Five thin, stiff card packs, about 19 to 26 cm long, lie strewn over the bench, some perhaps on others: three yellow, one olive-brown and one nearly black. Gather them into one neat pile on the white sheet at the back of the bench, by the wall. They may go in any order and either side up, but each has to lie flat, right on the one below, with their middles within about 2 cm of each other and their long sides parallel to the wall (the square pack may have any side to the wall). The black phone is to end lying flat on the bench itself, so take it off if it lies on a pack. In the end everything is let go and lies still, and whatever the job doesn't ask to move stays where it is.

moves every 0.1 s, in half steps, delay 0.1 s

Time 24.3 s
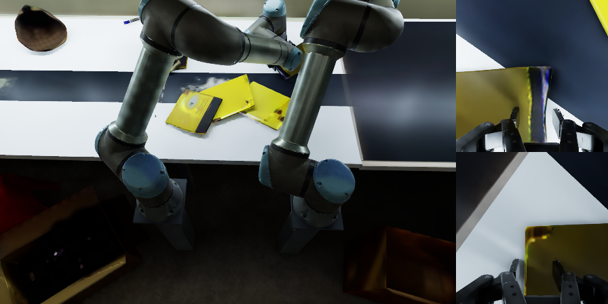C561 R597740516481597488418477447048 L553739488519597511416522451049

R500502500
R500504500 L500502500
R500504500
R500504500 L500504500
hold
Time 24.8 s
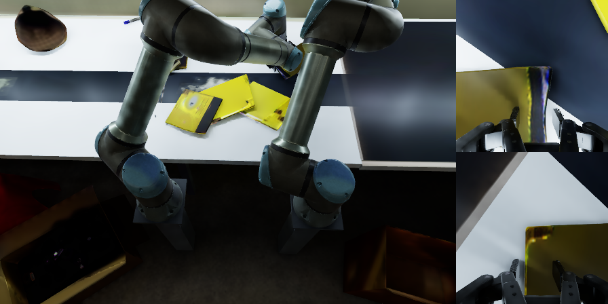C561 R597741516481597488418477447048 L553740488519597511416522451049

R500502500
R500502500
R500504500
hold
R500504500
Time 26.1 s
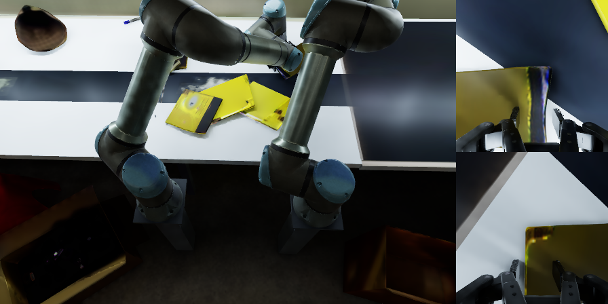C561 R597741516481597487418477448048 L553740488519597511416522451049

R500496500
R496500496
R494500497
R496498498
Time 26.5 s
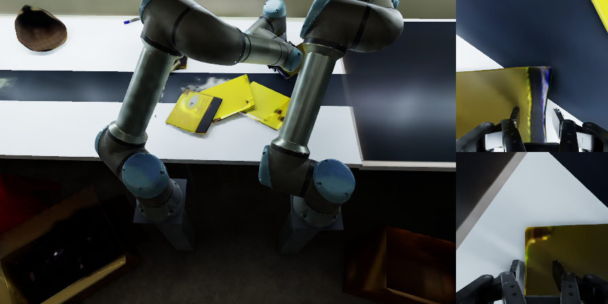C561 R597741516481597488418477448048 L553740488519597511416522451049

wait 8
L502500502
L504502504
L504500504
hold
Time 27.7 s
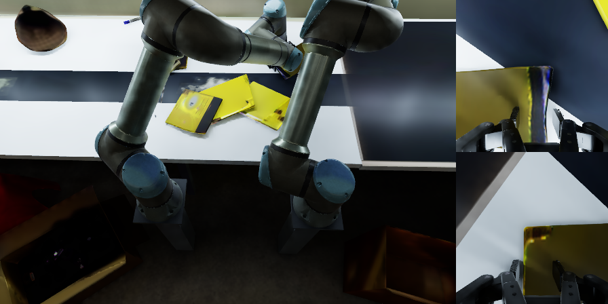C561 R597741516481597488418477448048 L553740488519597511416522451049

hold
R498498498 L502498502
R498496498
R496496498 L504500502
R496498498 L504500502
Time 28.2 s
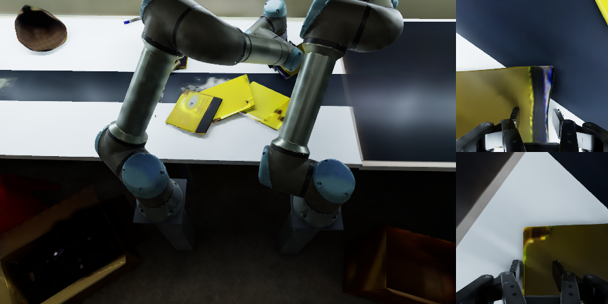C561 R597741516481597488418477448048 L554740488519597511416522451049

R496498498 L504500502
R496498498 L504500504
R496496498 L504502504
R496496498 L506500503
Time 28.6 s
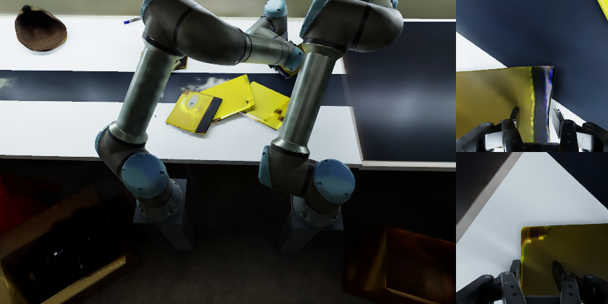C561 R596741516481597488418477448048 L555740489519597511416522451049

R498498498 L504500502
R498498498 L506500501
R498498498 L506500503
R496496498 L506500503
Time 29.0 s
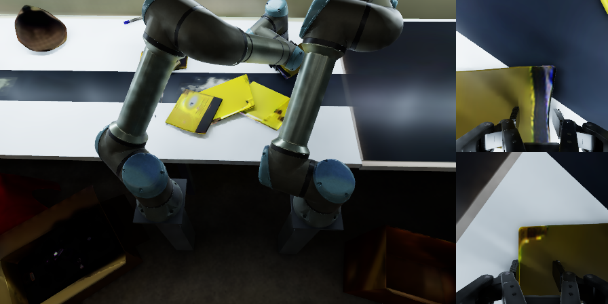C561 R596741515481597488418477447049 L555740489519598511416522451049

R496496496 L506498501
R496498496 L504498502
R496498496 L504498502
R496498498 L504498502
R496498498 L504498502
R496498496 L504498502
R496500496 L504498502
R496500498 L504498502
R496494498 L504494502
R496492498 L504492502
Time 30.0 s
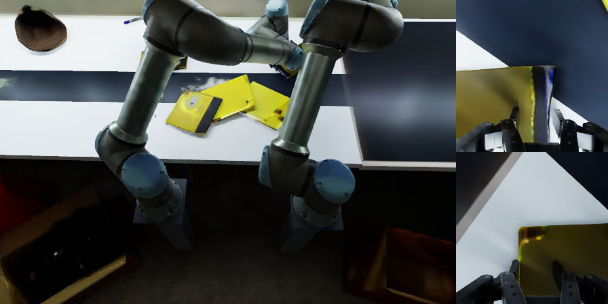C561 R596741515481598488418478448049 L555740489519598511416522451049

R492486499 L502484502
R490478501 L498476504
R480470504500502500500 L487466511502504498500
R471466509500504500500 L475460518
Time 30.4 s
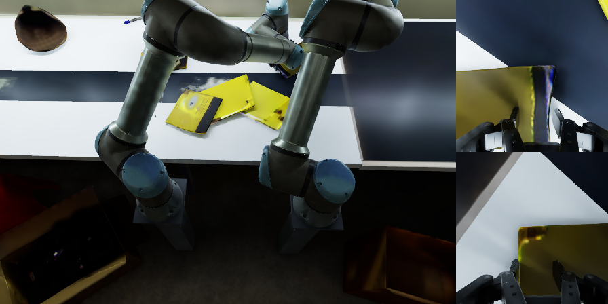C561 R595739515481597488418477448049 L554739489519598511416521451049

R457458512500508500500 L460454528502508498500
R449454514500510502500 L452450530500510498500
R445448513500514502500 L443446537500514498500
R443446513500514500500 L441442539502516498500
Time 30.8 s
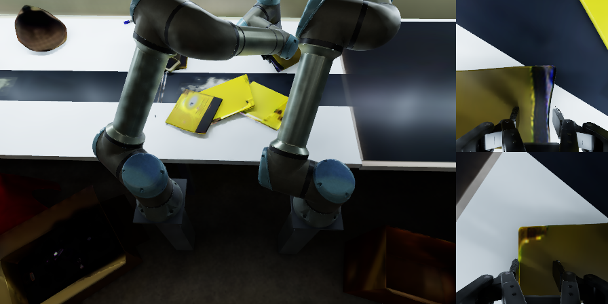C561 R589732518480597489415477452049 L546732494519598509413521455049

R441444513500516500500 L439440541502518498500
R441444513500516500500 L439440541502518498500
R451454508500514502500 L453448534502516498500
R460464505500512500500 L464458527502512500500
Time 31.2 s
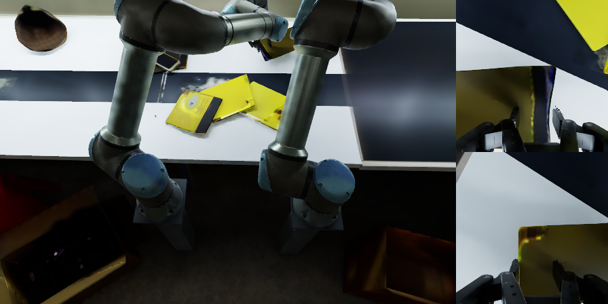C561 R578722520479597491410477463049 L533722502521598507409522466049

R478480504500506500500 L485476515502506500500
R486488503 L495484508
R494494501 L504492502
R494498499 L504492502
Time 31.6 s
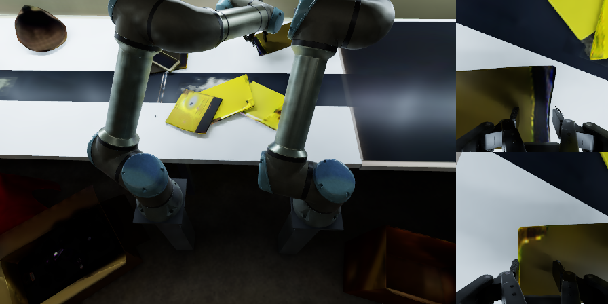C561 R576720521479597492409478465049 L531720503520598507408521468049

R494498499 L504494502
R494498499 L504492502
R494498499 L504492502
R494498499 L504492502
R486498499500502502500 L495492508500504498500
R476496502500506502500 L485490515500508498500
R470496503500508502500 L478492520500510498500
R468496503500508500500 L477498518500510498500
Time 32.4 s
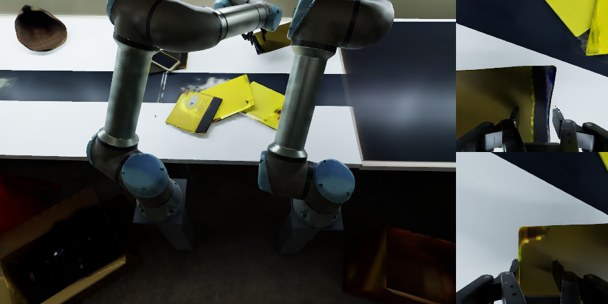C561 R574720521479597492408477468049 L528719505521598506407522471049

R468498503500508500500 L477500518502508498500
R468498503502508500500 L477500518502510498500
R470498503502508500500 L480498520502510498500
R474498502500506502500 L483500516500508498500
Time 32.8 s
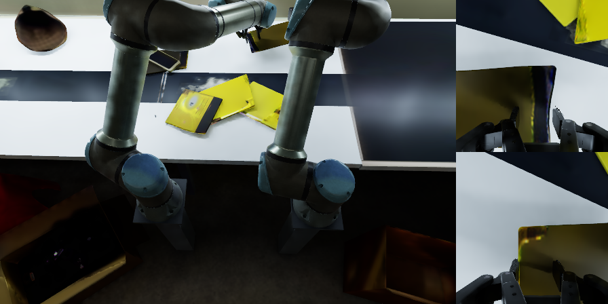C561 R569721521479598494406478473049 L523719509521598505405522477049

R474498502500506502500 L483500516500506500500
R472500502500508502500 L481502516500508500500
R468504503500508500500 L478502520500510500500
R468500503500508500500 L478502520500510498500
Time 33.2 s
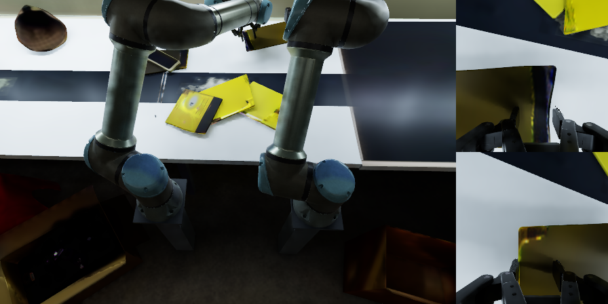C561 R566721522478597495405478477049 L519720511521598504404522481049

R470500503500508500500 L479502518500510498500
R474502502500508502500 L483502516500508498500
R474500504500506502500 L483502516500508498500
R472502502500506502500 L481504516500508498500
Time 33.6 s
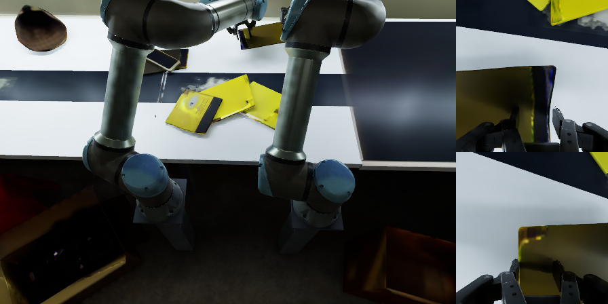C561 R562722523478597496404477483049 L514721515522598503403522486049

R468504503500508500500 L479504518502510498500
R468506503500508500500 L479506518502510500500
R468506503500508500500 L479504518500508500500
R474506502500506500500 L483504516500506500500
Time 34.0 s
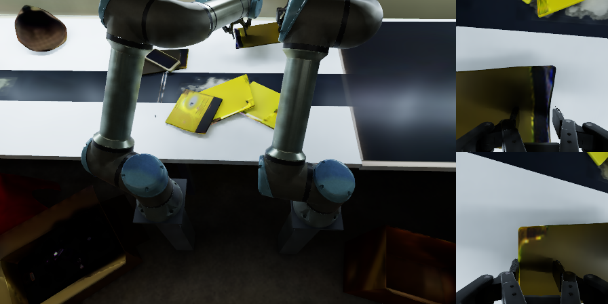C561 R558723523478598497403478488049 L510722517522598502403522491049

R472508502500506502500 L483504516500508498500
R470508503500506502500 L481506516500508498500
R468510503500508502500 L479506518500508498500
R468510503500508500500 L479508518500508500500
